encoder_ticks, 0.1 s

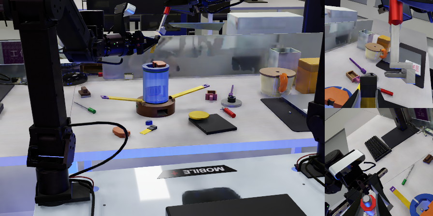R joints 24 88 83 -15 -47 13, 355 -5 321, 27 93 -25, 80 -36 -48, 13. L joints -20 84 44 39 49 -9, 344 42 226, 35 -93 -3, -91 -35 23, 17. Camera -726 238 437, 92 -19 -35, -20 -98 1
2322,3050,2996,1878,1517,2192,13,1817,3008,2553,2495,2603,1946,17

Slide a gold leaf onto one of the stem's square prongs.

2322,3050,2996,1878,1517,2192,0,1814,3007,2555,2523,2601,1946,0
